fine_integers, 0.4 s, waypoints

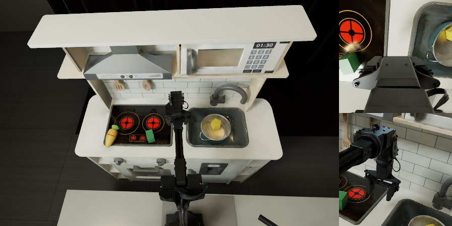R 346 9 139, 0 1 -100, 4 -100 -1, 47. Camera 0 -1 797, 50 5 -86, -1 -100 -7
34642,895,13916,-31339,-606,42,4663

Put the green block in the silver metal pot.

31920,11733,12810,-31262,-3979,2648,4662
